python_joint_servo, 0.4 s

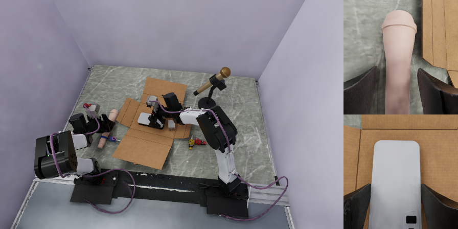R joints 40 120 70 11 -35 -24, 334 88 40, 13 85 -51, 99 -15 -1, 72. L joints 21 76 11 28 34 0, 291 320 33, 84 -27 -46, -12 -94 33, 57. Camera -173 -46 924, 53 2 -85, 8 -100 2
right.servo_j([0.697, 2.097, 1.214, 0.195, -0.611, -0.411])
right.gripper.move(0.072)
left.servo_j([0.367, 1.329, 0.194, 0.486, 0.602, 0.001])
left.gripper.move(0.057)

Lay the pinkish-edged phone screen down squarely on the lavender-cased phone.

right.servo_j([0.697, 2.101, 1.207, 0.198, -0.614, -0.409])
right.gripper.move(0.031)
left.servo_j([0.332, 1.410, 0.179, 0.616, 0.570, -0.026])
left.gripper.move(0.058)
